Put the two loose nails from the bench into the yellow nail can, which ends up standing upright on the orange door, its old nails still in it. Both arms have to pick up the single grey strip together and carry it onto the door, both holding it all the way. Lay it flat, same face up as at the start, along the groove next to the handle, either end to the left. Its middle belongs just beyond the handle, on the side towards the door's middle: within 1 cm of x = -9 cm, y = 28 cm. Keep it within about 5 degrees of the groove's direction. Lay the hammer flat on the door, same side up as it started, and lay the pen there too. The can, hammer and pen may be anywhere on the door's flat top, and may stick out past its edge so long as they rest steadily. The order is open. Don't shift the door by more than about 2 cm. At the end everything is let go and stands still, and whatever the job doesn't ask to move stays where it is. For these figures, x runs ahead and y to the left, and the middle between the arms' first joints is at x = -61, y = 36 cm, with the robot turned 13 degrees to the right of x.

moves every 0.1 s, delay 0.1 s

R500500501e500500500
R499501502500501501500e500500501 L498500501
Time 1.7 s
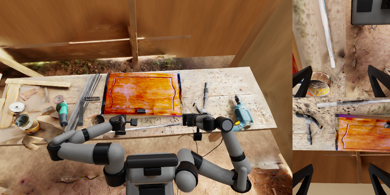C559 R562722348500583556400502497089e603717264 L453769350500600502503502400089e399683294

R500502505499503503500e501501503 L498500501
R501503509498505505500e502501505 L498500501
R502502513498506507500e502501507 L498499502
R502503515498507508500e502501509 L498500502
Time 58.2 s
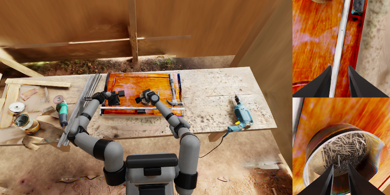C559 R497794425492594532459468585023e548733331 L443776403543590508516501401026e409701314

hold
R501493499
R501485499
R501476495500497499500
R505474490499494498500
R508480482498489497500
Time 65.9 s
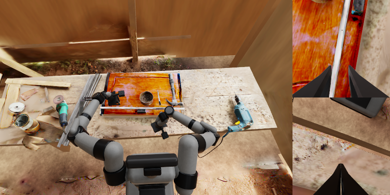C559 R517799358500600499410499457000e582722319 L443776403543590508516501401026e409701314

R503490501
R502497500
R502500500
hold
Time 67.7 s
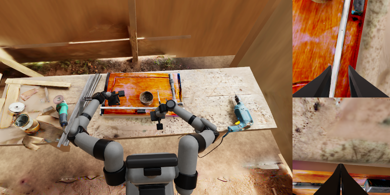C559 R513792376495600507401496488000e581720322 L443776403543590508516501401026e409701314

R490494524502512504500
R490495522502511504500
R490495528503515504500
R491496522502511504500
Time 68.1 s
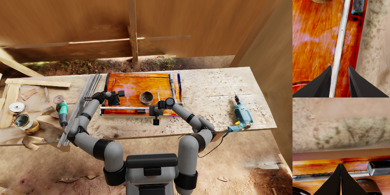C559 R510790386493599512401492506000e578721323 L443776403543590508516501401026e409701314

R490495522502511504500
R490495529503515504500
R491495524503512503500
R489495522502511503500
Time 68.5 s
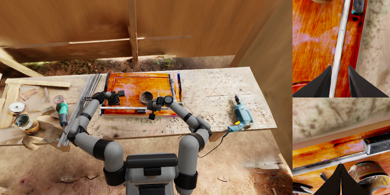C559 R507787396491598518404487524000e573724325 L443776403543590508516501401026e409701314

R490496528503515504500
R492496523503511504500
R490495522502511504500
R490495529503515504500
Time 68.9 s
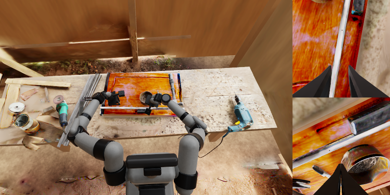C559 R504786405491597522410482539000e568726327 L443776403543590508516501401026e409701314

R491494523503511504500
R488494522503510504500
R489495530503515504500
R490494524502512504500
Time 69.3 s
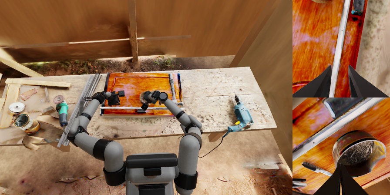C559 R502785415492596527419478555000e562727330 L443776403543590508516501401026e409701314

R487500516502507504500
R491506520503509503500
R494505515502507503500
R492508506501502503500
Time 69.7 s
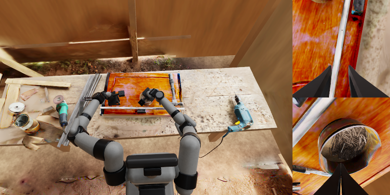C559 R499787422493595530429474565000e554728332 L443776403543590508516501401026e409701314

R495511504
R496514503
R497511502501501501500
R496509501
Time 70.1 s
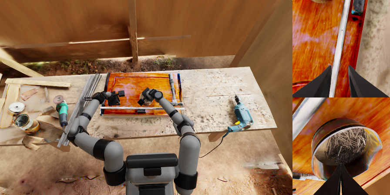C559 R498790424493595532430472566000e552728333 L443776403543590508516501401026e409701314

R496506500
R498506500
R497506501
R497506501
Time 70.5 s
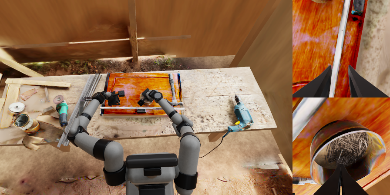C559 R498792424493594532430472566000e551729333 L443776403543590508516501401026e409701314

R497506500
R497506500
R497505500
R497503500
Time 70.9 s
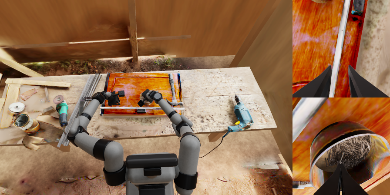C559 R498794424493594532431472566000e550729333 L443776403543590508516501401026e409701314

R497501501
R497500501
R497500501
R498501500
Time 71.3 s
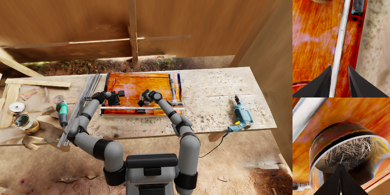C559 R498794425492594533431471566000e550729333 L443776403543590508516501401026e409701314

hold
hold
hold
hold
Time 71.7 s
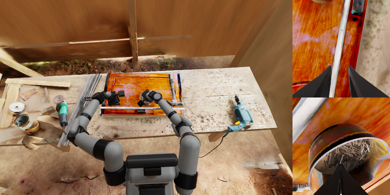C559 R498795425492594533431471566000e549729333 L443776403543590508516501401026e409701314

hold
R500500500500500500524
R500499500500500500524
R500499500500500500515
hold
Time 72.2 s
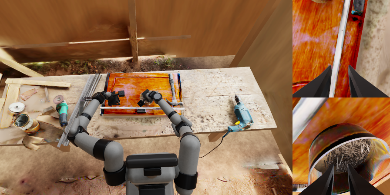C559 R498795425492594533431471566022e549729333 L443776403543590508516501401026e409701314

hold
hold
hold
R500494500
R500488500
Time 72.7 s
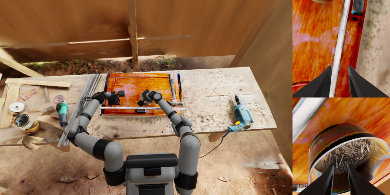C559 R498794425492594533431471566023e550729332 L443776403543590508516501401026e409701314

R503477495
R510472490
R521473480
R525477471
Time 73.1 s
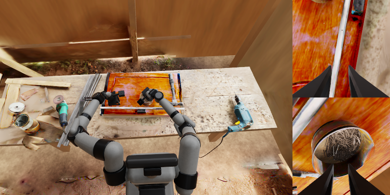C559 R498784422490594533431469565023e556729331 L443776403543590508516501401026e409701314

R525489472
R521499479
R514501483
R509499486
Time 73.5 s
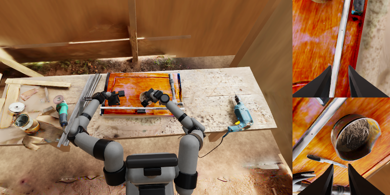C559 R506777414491594534431470566023e568730326 L443776403543590508516501401026e409701314

R507498489
R507500491e510493497
R506501492e509492498
R505500494
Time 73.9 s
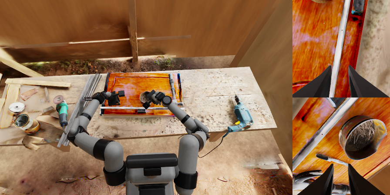C559 R509778410491594532431471566023e572729323 L443776403543590508516501401026e409701314

R503495498
R503496497
R503497496
R504498496
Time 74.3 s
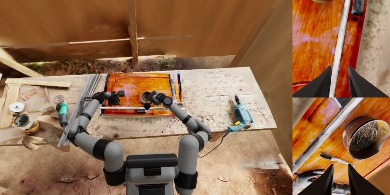C559 R510777408492594532431471566023e574728323 L443776403543590508516501401026e409701314

R503499497
R502500498
Re502495502
Re502495502
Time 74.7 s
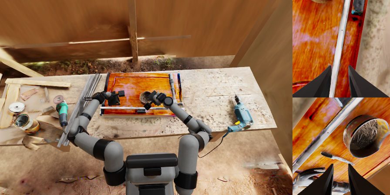C559 R510776408492594533431471566023e575728322 L443776403543590508516501401026e409701314

hold
R500498502
hold
hold
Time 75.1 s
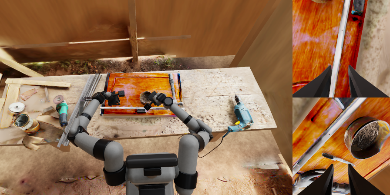C559 R510776407492594532431471566023e576727322 L443776403543590508516501401026e409701314

hold
hold
hold
hold
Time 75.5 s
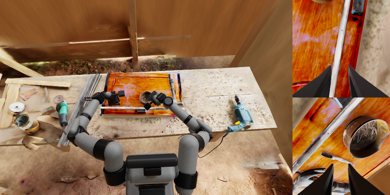C559 R510776408491594533431471566023e576727322 L443776403543590508516501401026e409701314

hold
hold
hold
hold
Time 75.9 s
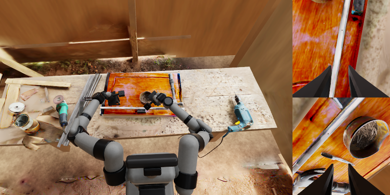C559 R510776408491594533431471566023e576727322 L443776403543590508516501401026e409701314

hold
hold
hold
hold
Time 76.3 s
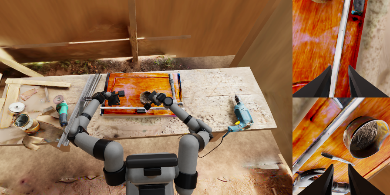C559 R510776408491594533431471566023e576727322 L443776403543590508516501401026e409701314

hold
hold
hold
hold
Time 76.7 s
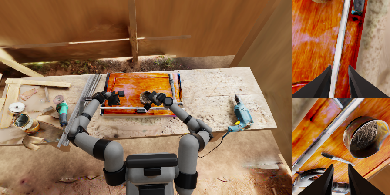C559 R510776408491594533431471566023e576727322 L443776403543590508516501401026e409701314

done
